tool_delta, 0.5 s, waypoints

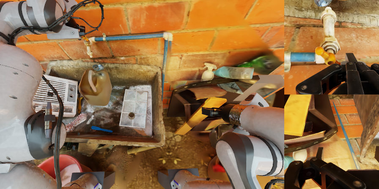R 363 549 214, 0 88 48, -100 1 -3, 89. L -333 489 611, 1 93 37, -100 3 -6, 0. Camera 950, 4 89 46, 100 -5 0

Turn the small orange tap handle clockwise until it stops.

L480456508504499502499
